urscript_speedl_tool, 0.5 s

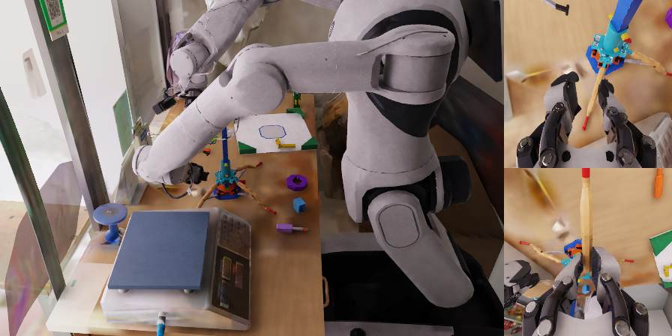R -165 684 1123, -2 100 -4, 43 4 90, 11. L -146 714 970, 26 64 72, 94 0 -33, 25. Camera 825, 0 58 82, 100 0 0

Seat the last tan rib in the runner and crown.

speedl(in_tool([-0.040, -0.022, 0.085, -0.01, -0.29, 0.20]), a=5) # right
rq_move(255) # right
speedl(in_tool([0.001, 0.000, 0.000, 0.00, 0.00, 0.00]), a=5) # left
rq_move(201) # left
